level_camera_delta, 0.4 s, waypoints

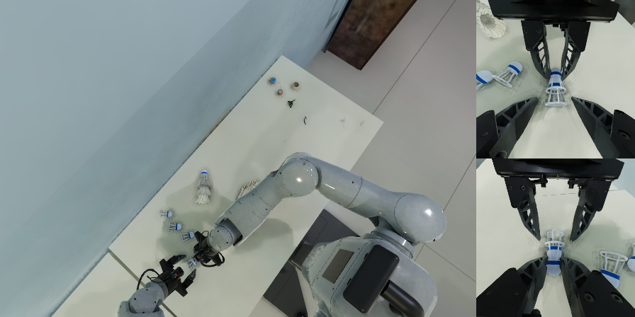R -153 1024 -122, -50 77 -40, -63 -1 77, 22. L -196 1023 -155, 42 84 34, 63 0 -77, 59. Camera 1045, 0 96 26, 100 0 0

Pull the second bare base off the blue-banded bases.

R500500499499500500485 L503504501500500500461
